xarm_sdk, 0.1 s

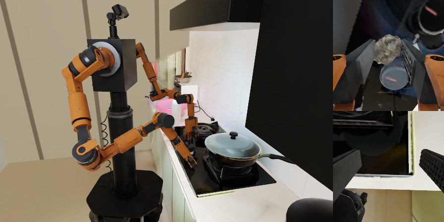R 473 -322 117, 53 18 -83, 33 -95 1, 71. L 464 33 29, 7 -7 -99, -73 -68 -1, 33. Camera 414 -1153 703, -10 93 -34, 99 10 0
right.set_servo_cartesian([472.6, -322.4, 117.3, 179.6, -33.8, 19.3])
right.set_gripper_position(836)
left.set_servo_cartesian([463.5, 32.6, 29.4, -179.7, -5.9, -47.2])
left.set_gripper_position(384)

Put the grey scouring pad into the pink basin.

right.set_gripper_position(850)
left.set_servo_cartesian([463.4, 32.8, 31.1, -179.7, -6.3, -47.1])
left.set_gripper_position(324)
